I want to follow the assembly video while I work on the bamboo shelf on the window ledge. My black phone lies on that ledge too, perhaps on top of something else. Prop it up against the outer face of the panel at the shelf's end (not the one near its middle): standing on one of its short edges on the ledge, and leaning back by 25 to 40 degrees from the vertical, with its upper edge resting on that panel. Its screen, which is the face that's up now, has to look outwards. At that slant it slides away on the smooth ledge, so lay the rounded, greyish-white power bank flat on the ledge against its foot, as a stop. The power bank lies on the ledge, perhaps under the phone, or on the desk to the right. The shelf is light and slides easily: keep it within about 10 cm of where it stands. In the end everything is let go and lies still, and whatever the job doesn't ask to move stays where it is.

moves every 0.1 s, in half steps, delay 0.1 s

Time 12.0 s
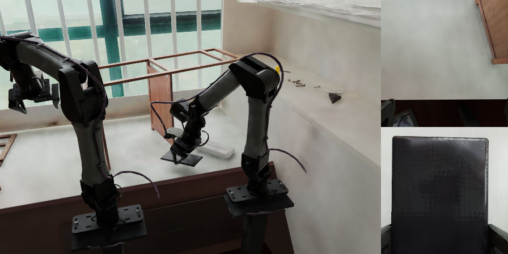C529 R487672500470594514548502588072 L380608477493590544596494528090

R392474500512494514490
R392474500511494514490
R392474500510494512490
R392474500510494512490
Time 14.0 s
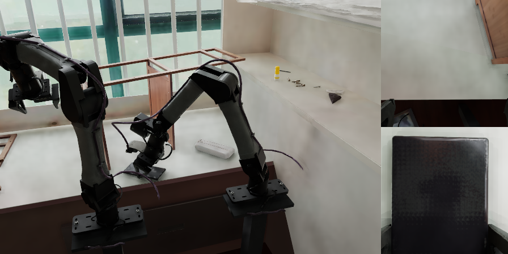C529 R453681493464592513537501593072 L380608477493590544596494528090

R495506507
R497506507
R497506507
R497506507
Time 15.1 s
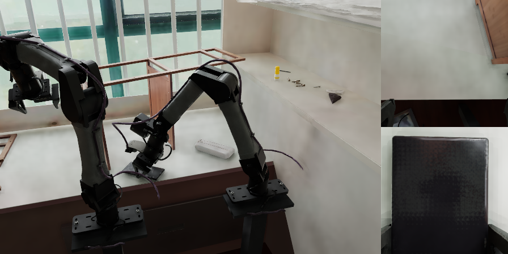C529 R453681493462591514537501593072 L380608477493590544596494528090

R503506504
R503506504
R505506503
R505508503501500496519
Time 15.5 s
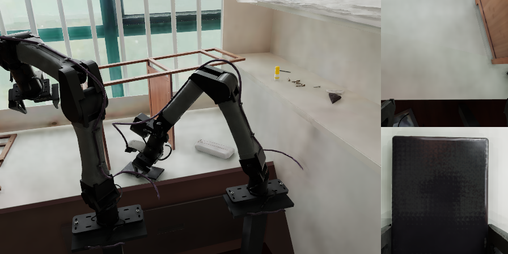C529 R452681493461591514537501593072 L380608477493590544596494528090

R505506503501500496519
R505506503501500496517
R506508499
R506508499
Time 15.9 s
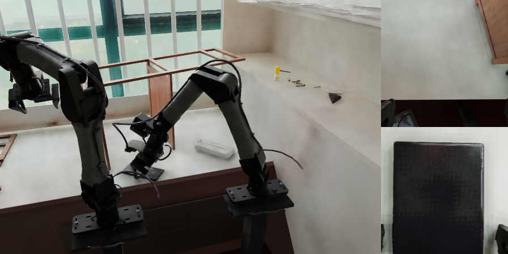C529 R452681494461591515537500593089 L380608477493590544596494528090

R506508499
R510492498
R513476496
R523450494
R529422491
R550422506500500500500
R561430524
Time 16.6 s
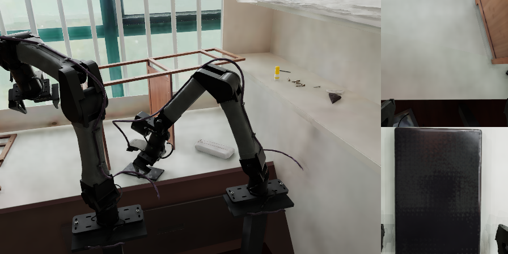C529 R455678493464592514537500593089 L380608477493590544596494528090

R575456534501502504500
R584474541
R579478536498500502500
R573472535
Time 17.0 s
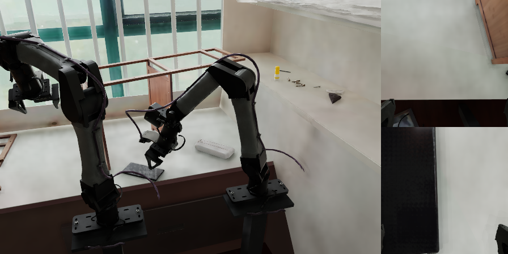C529 R468674499466592517541498591089 L380608477493590544596494528090

R542468521499496506500
R542468521499494506500
R551472524499496504500
R568474529496496503500
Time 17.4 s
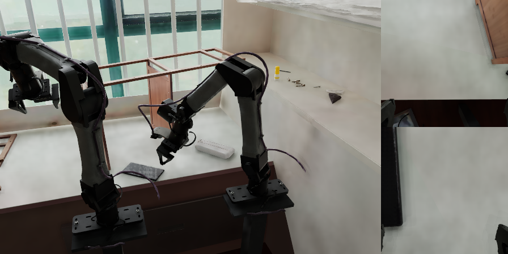C529 R477673505467593518543498590089 L380608477493590544596494528090

R550474522
R548474520496496503500
R554476517496494503500
R569478527496498501500
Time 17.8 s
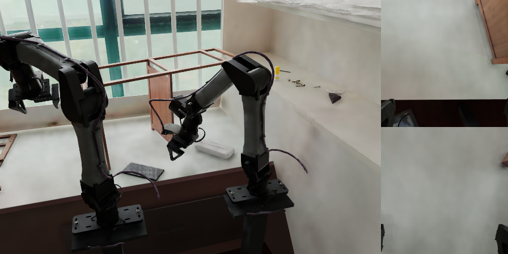C529 R487672510469593517545499589089 L380608477493590544596494528090

R554478519
R547478516496496503500
R551478516496494503500
R567476527496498503500
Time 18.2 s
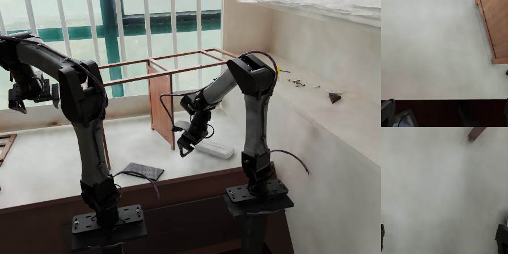C529 R497672516471594517548499588089 L380608477493590544596494528090

R550474520
R544472519498496502500
R546472523498496502500
R556470531499498504500
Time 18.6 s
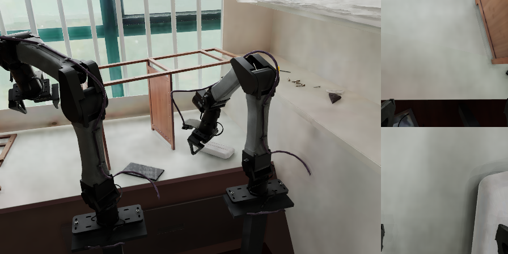C529 R507672520475595516550499587089 L380608477493590544596494528090

R544470531
R530472523499496504500
R523474516497494505500
R523478516497496505500
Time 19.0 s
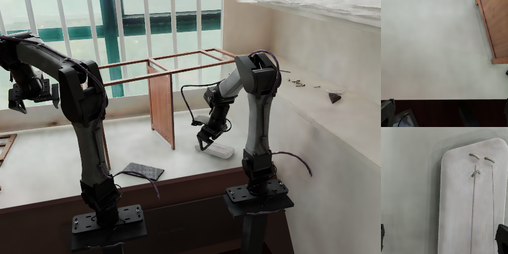C529 R516671525476596516553498585089 L380608477493590544596494528090

R525482514497498505500
R518484509497498505500
R507482507497496507500
R505480507499496506500
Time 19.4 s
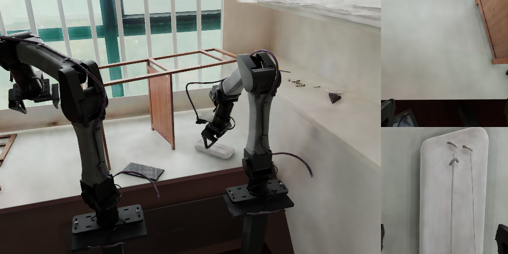C529 R521671528478596516553498585089 L380608477493590544596494528090

R503480508499496508500
R505480507499498506500
R508480509499498506500
R506480509499498506500
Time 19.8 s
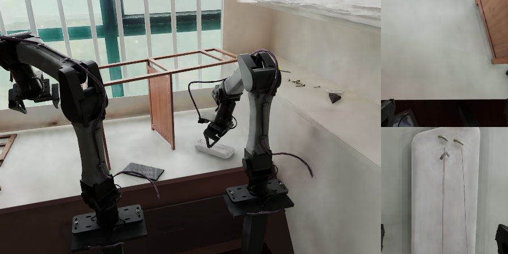C529 R523670529478596516553498585089 L380608477493590544596494528090

R501482506499498506500
R496482503499498508500
R492482501499498508500
R492482501499498508500
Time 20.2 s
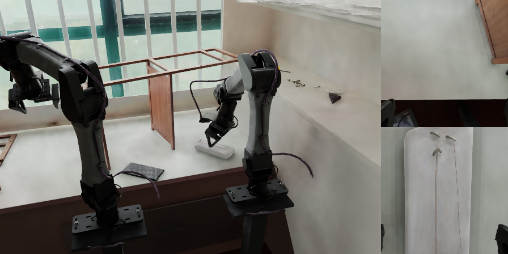C529 R524670530478596516553498585089 L380608477493590544596494528090

R492482501499498508500
R492482501499498508500
R492482501499498508500
R492482501499498508500
R494484501499498506500
R496488501
R498490498
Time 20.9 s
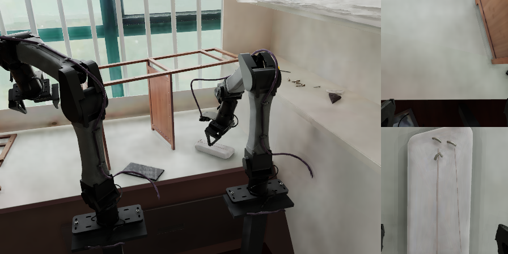C529 R524669530475596515553500585089 L380608477493590544596494528090

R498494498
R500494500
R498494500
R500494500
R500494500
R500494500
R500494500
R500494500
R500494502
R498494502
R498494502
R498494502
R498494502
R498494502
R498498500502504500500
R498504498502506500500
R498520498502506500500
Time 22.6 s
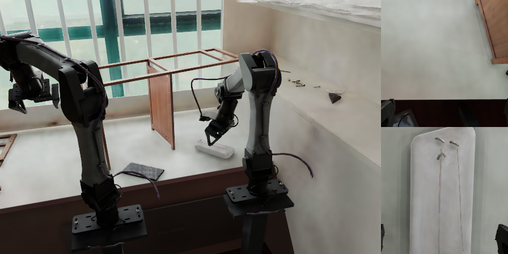C529 R524669530475596514553501585089 L380608477493590544596494528090

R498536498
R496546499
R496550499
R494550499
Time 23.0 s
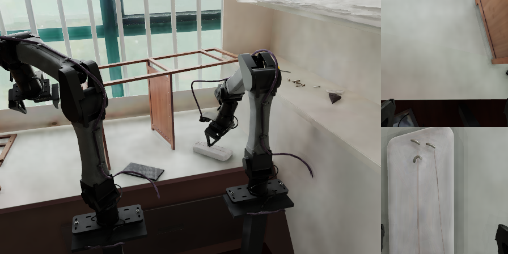C529 R523671531474595516554500584089 L380608477493590544596494528090

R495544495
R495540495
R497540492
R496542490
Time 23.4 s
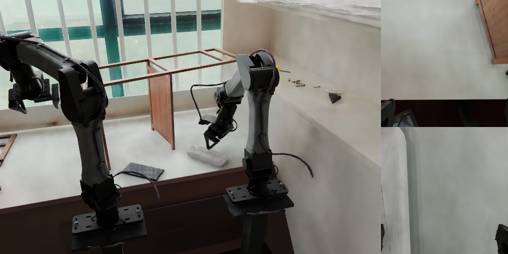C529 R523674532474595517554500584089 L380608477493590544596494528090

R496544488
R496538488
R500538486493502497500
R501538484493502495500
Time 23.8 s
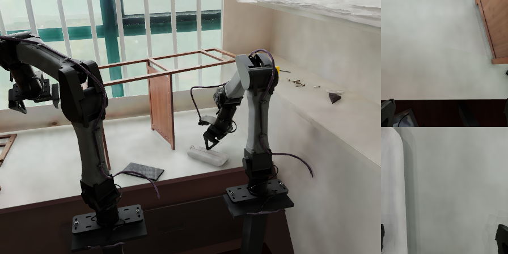C529 R522675533473595518555500584089 L380608477493590544596494528090

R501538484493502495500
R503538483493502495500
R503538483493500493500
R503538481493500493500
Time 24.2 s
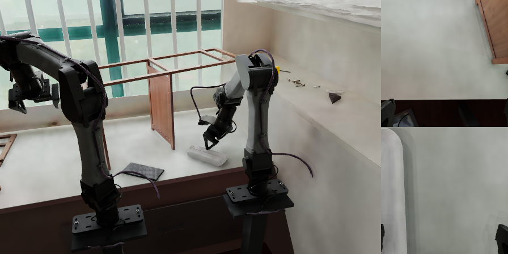C529 R522675533473594518555500584089 L380608477493590544596494528090

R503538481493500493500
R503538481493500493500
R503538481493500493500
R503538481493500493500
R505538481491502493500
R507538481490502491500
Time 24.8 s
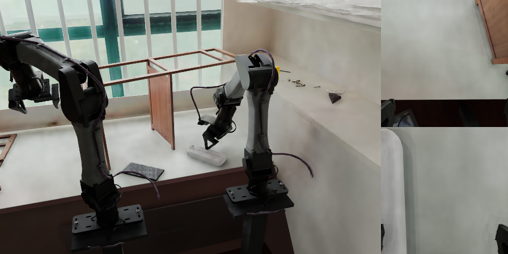C529 R521675533472594519555499584089 L380608477493590544596494528090

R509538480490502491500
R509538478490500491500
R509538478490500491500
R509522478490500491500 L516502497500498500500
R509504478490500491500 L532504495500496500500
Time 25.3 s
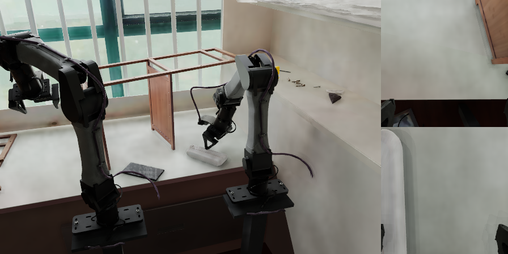C529 R521675533471594519555500584089 L380608477493590543596494528090

R509476478490500491500 L557506490502492502500
R509446480492500491500 L575498488505488505500
R506446489495500493500 L553492489505488507500
R520444476499510494500 L551494491505486507500
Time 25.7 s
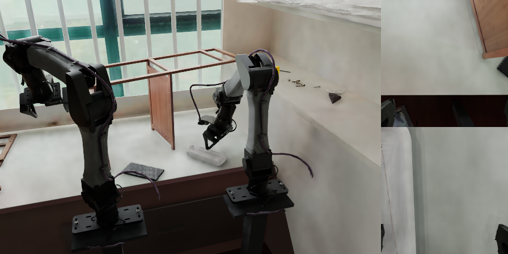C529 R522673531473595515555502584089 L390611475494590543595493529090

R535456454499518494500 L552504495505482505500
R548462433495526493500 L568514495505482503500
R559470425493532493500 L572510494507480507500
R564480424492536491500 L568508495508476509500
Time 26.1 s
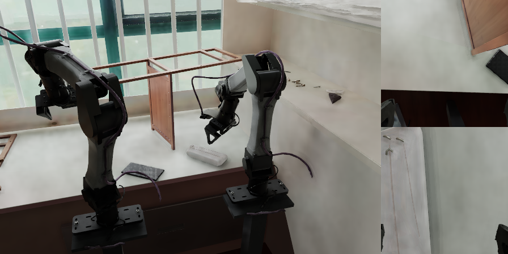C529 R525664526475595518559500580089 L402612474491590544595494532090

R568486420490538491500 L566514497507474507500
R553492441493528493500 L536510498505474505500
R551492441493530493500 L533512501505470505500
R554492436493532493500 L537514506507468507500
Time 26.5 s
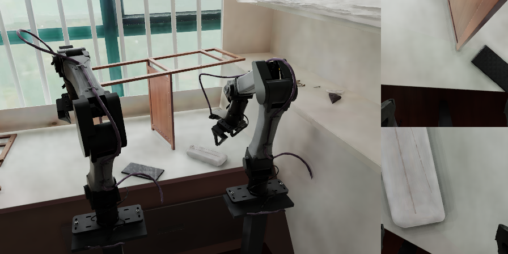C529 R532661516479596520571500571089 L415615473488589545593495536090

R562488423491536493500 L558522507507470507500
R551490439491528493500 L535512502509472505500
R545494444491524493500 L527512506509466507500
R543500442489524494500 L532516511509464507500
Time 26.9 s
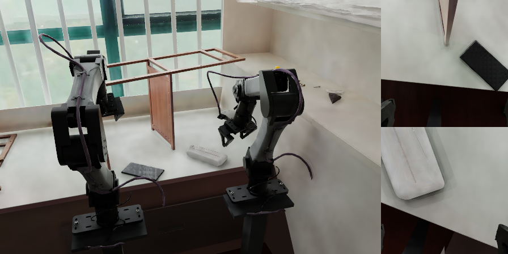C529 R539657507483596522580500560089 L426619474485589544592496540090

R548498435489526494500 L555524515507468507500
R537498451493520495500 L528516512507468505500
R528502459491516495500 L523516514509464505500
R524506464491514495500 L531522515507464505500
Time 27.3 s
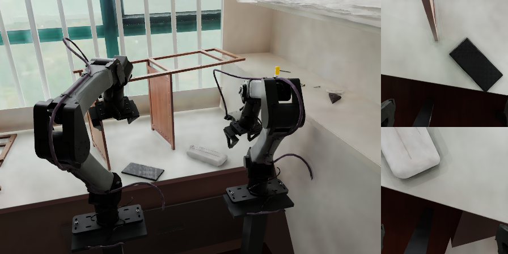C529 R544656501486596523585500553089 L437622475482588543590497543090

R527504465491514495500 L554530519507468505500
R522504472493512495500 L533520515507472505500
R515504479495508495500 L527522518507470505500
R510508484495506495500 L534522521509470503500
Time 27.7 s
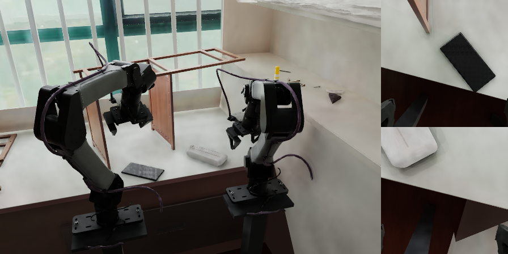C529 R547655498487597521588501548089 L446628477477589539585499553090

R510508488495504497500 L553530528505474503500
R511508490495504497500 L538518524507478503500
R509506490495504497500 L537512528508478501500
R509506490497504496500 L544508533510478498500
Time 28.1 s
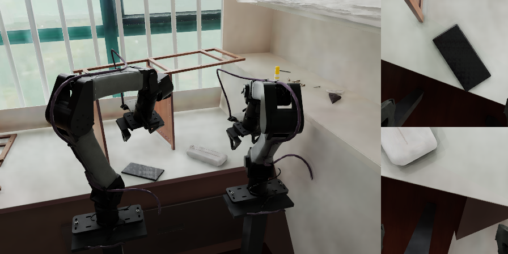C529 R547655497487597521588501547089 L454635480473590534580502560090

R509506490497504496500 L561516538508478499500
R509506492 L544514531508482501500
R507506491497504496500 L542514532506482499500
R509506490497504496500 L544514535506482497500
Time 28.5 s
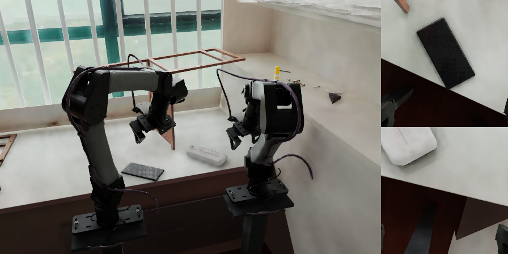C529 R547655497487597521588501547089 L463639484471590532576501565090

R509506490495504497500 L559522541501484496500
R509506490495504497500 L543520527502488498500
R509506490497502496500 L545522527499488496500
R507506493 L550522530497486494500
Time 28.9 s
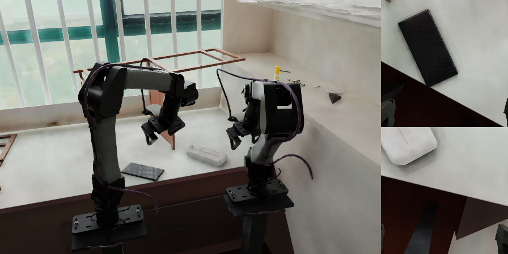C529 R547655497487597521588501547089 L471644489471591529571500570090

R507506493 L565528540495486493500
R509506492497504496500 L547524525495490495500
R509506492497504496500 L546524523495490493500
R509506492497504496500 L549524526493490493500
